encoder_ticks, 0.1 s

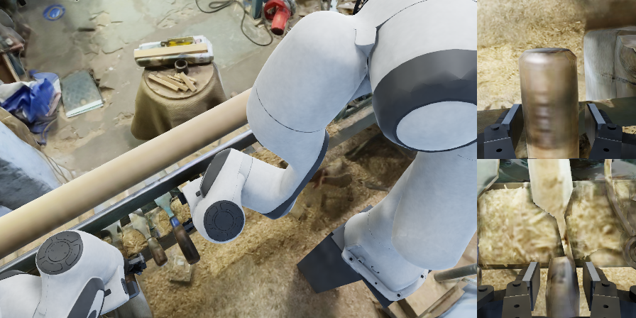R joints 27 16 20 -147 -85 159 83, 289 20 24, 37 -1 -93, -2 -100 0, 35. L joints -94 -5 100 -175 49 174 97, 259 264 21, 0 0 -100, 10 99 0, 49. Camera 30 78 865, 37 -23 -90, -54 -84 -1
2355,2228,2274,373,1081,3856,2997,35,982,1995,3180,53,2609,4029,3157,49

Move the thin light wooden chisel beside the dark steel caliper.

2355,2228,2275,370,1082,3857,2997,35,989,1995,3175,53,2611,4029,3156,49
